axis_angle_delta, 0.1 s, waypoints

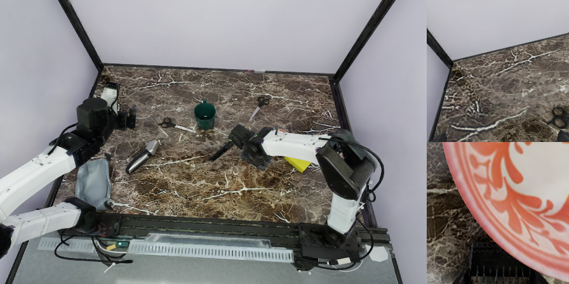R 273 -171 16, 29 -18 -94, -51 -86 1, 48. L 351 321 219, 91 2 -42, -7 -98 -21, 91. Camera -121 -11 866, 48 1 -88, 5 -100 1

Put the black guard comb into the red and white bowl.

right position: -0.3 0.8 0.6; rotation: 0.93 0.29 0.23 0.2; gripper: 0.4
left position: 0.0 0.0 0.0
